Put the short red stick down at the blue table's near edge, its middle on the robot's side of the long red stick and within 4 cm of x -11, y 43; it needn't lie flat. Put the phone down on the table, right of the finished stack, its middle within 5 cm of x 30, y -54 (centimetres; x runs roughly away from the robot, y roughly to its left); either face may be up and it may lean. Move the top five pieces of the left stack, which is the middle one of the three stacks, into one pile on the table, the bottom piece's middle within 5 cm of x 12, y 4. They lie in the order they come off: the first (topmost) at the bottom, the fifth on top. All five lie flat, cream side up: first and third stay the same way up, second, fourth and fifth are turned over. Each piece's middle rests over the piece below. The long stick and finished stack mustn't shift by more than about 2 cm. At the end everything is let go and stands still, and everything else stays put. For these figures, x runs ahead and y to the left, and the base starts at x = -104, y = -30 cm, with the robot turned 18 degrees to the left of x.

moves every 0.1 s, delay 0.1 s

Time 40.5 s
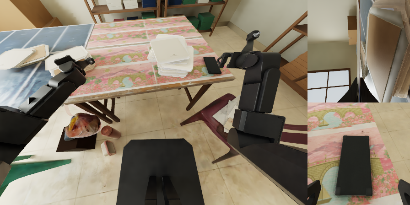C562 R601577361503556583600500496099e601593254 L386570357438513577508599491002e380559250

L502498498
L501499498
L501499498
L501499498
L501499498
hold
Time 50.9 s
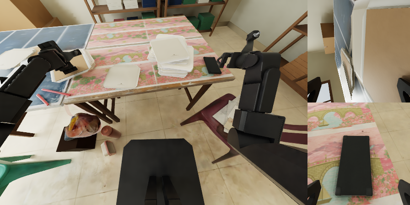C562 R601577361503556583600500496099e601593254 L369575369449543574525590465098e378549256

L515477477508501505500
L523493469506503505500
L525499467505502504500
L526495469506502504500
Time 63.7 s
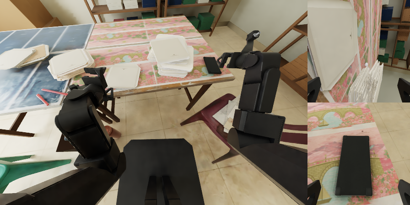C562 R601577361503556583600500496099e602593254 L447573326507534594503406534099e446608234

hold
L500502500
L488500509499498500500
L476498517499495500500
L466495524500492501500
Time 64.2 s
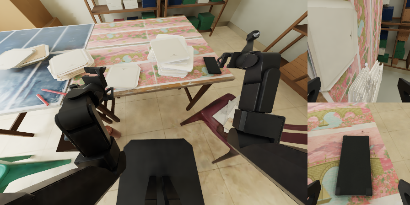C562 R601577361503556583600500496099e602593254 L446573328507535594501406535099e446608236

L475498514499495502500
L475501514498495501500
L470498517499493501500e493495518
L464496523499492501500
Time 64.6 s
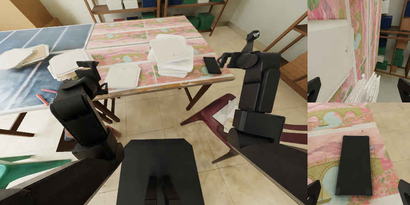C562 R601577361503556583600500496099e602593254 L437572334501535594499406535099e443606243

L475497514499495501500
L474500513499495502500
L470499517499493502500
L463498522498492501500
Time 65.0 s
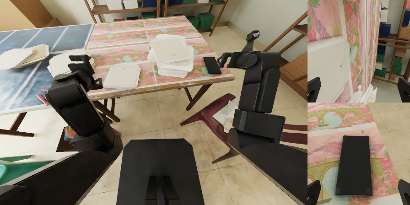C562 R601577361503556583600500496099e602593254 L427571340494536593497407536099e441604250

L474496515499495501500
L473499513499494501500e498494515
L470501516498493501500e500494517
L466500522498492499500
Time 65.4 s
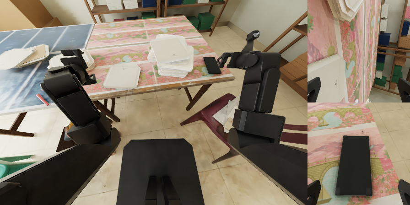C562 R601577361503556583600500496099e602593254 L414569347484537591494407537099e438601257

L480499515499496500500
L476503512498495500500
L468503515498493501500
L460501521498491501500
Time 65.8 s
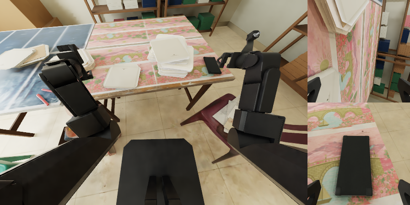C562 R601577361503556583600500496099e602593254 L409569354481538591491408537099e438598263

L473499513499494501500
L474504512498495500500
L468505515498493501500
L461504520498492500500
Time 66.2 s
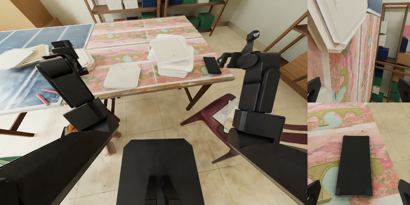C562 R601577361503556583600500496099e602593254 L399569360474539589489408537099e437595269

L474500512499495500500
L474504511498494500500
L468504515498493501500
L463504520498493499500
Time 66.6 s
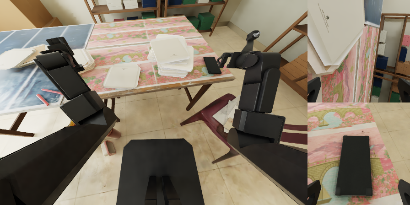C562 R601577361503556583600500496099e602593254 L389570368467540586485408537099e435590275

L473500511499495500500e495488514
L474504510498494500500e496489513
L470505515498493500500
L468506522498494498500
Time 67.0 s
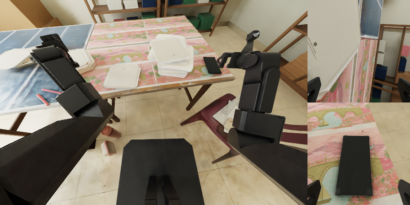C562 R601577361503556583600500496099e602593254 L379569373460540583484408536099e433586281

L475502512499495499500
L473504510498495499500
L469506514498494500500
L463505519498493499500
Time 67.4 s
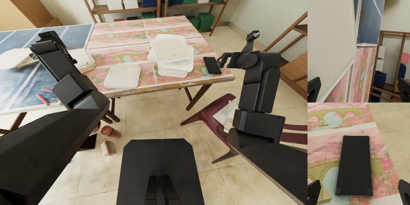C562 R601577361503556583600500496099e602593254 L371569380455541580481409536099e430579286

L475501511499495499500
L481515508498496498500
L479527508498495499500
L484537504496497498500
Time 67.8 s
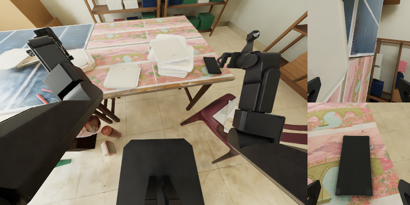C562 R601577361503556583600500496099e602593254 L362570386449540576478408534099e427573290

L490532499
L494519497
L494516494
L499515487
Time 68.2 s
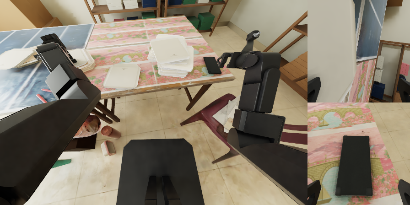C562 R601577361503556583600500496099e602593254 L360576388449540576478408533099e425573290

L503516481
L504515476
L508514478
L509514478
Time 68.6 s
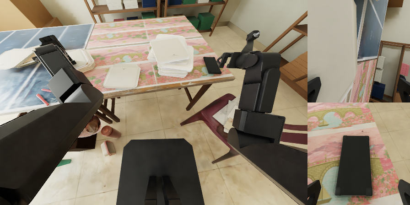C562 R601577361503556583600500496099e602593254 L361576383449540576477409533099e427576288

L510514478
L510514478
L509514478
L509514478
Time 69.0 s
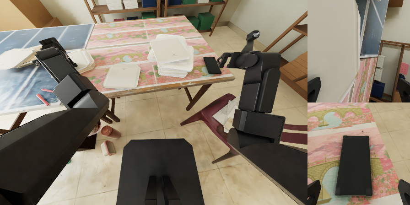C562 R601577361503556583600500496099e602593254 L365576377449540576477408533099e431581285

L510514477
L510514478
L511514478
L507514485
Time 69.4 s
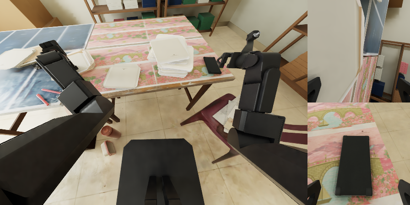C562 R601577361503556583600500496099e602593254 L370576370449540576477408533099e435585282

L503514491
L500495494
L500476495
L505476484502500503500
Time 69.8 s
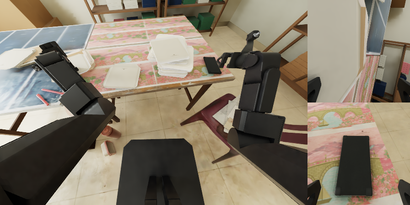C562 R601577361503556583600500496099e602593254 L372576368451546574473411537099e437587280

L510480473507499506500
L511492464507498507500
L519503465505499505500
L518499466506499505500
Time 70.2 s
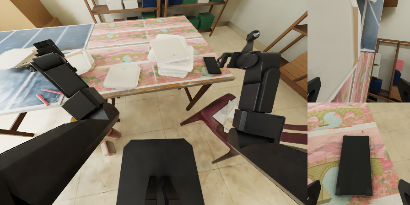C562 R601577361503556583600500496099e602593254 L377571360448537577479407530099e440591276

L514491468507499505500
L506495476504498504500
L505497480504498503500
L506498481504499503500
